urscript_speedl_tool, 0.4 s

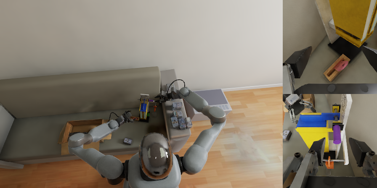R 104 1193 732, -81 57 13, 15 -1 99, 45. L -116 1354 654, 58 53 62, 62 21 -76, 91. Camera 1534, -2 83 56, 100 3 0

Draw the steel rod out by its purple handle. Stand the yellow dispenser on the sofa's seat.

speedl(in_tool([0.000, 0.000, 0.000, 0.00, 0.00, 0.00]), a=5) # right
rq_move(141) # right
speedl(in_tool([0.178, 0.092, -0.066, 0.85, 0.23, -0.67]), a=5) # left
rq_move(12) # left
